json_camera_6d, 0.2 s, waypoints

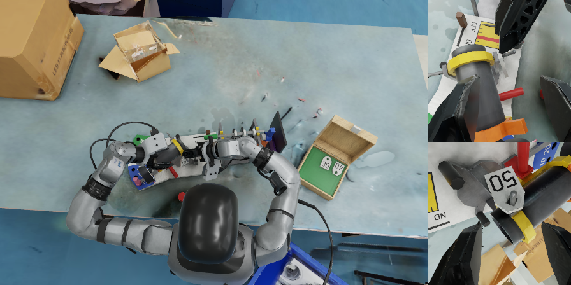R -77 35 912, -68 10 73, -72 9 -69, 51. L -144 44 856, 65 8 75, 35 86 -39, 53. Camera 983, 2 -38 -92
{"right": {"position": [-0.077, 0.035, 0.912], "rotation": [0.131, 0.991, -0.010, -0.720, 0.088, -0.688], "gripper": 0.051}, "left": {"position": [-0.144, 0.044, 0.856], "rotation": [0.675, -0.512, -0.532, 0.345, 0.856, -0.385], "gripper": 0.053}}

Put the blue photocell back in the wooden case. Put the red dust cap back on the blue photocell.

{"right": {"position": [-0.068, 0.025, 0.899], "rotation": [0.124, 0.992, -0.016, -0.716, 0.079, -0.694], "gripper": 0.052}, "left": {"position": [-0.147, 0.034, 0.851], "rotation": [0.669, -0.506, -0.545, 0.359, 0.862, -0.359], "gripper": 0.051}}
